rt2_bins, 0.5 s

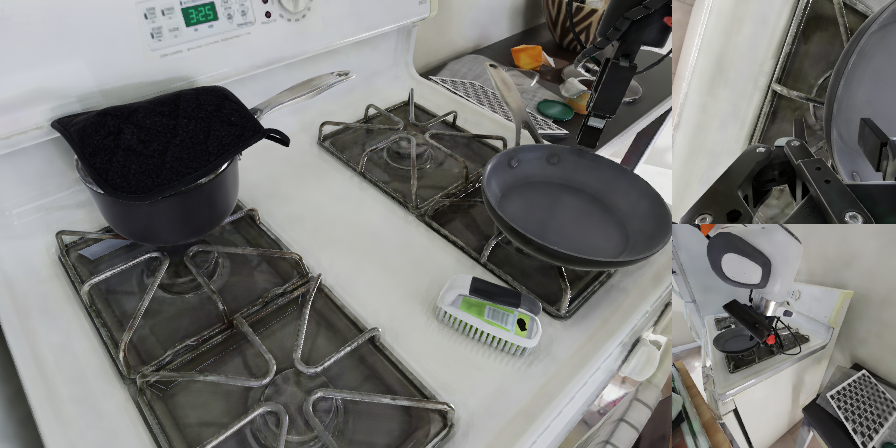R 346 -99 98, -5 38 -92, -11 92 38, 44. Camera 332 509 420, 39 -60 -69, -82 -57 3

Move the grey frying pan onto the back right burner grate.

0 127 133 116 128 128 128 128
